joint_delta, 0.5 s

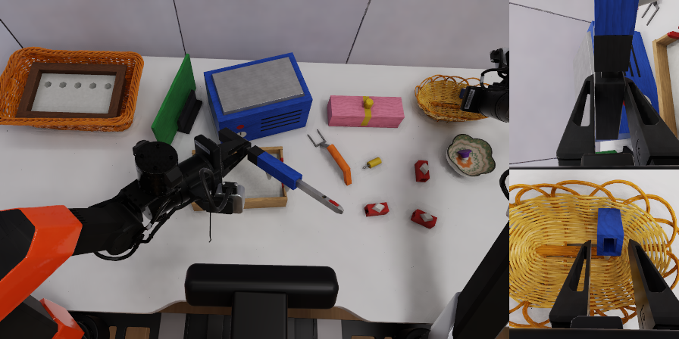R joints -18 127 -97 16 9 -8, 527 -472 58, 67 -6 -74, -10 -100 0, 29. L joints -41 98 -37 -49 -7 75, 327 31 150, 65 -71 -27, -40 -3 -91, 22. Camera 18 8 744, 41 0 -91, 4 -100 2

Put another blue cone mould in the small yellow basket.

R499495331678502497500 L500500500500500500478
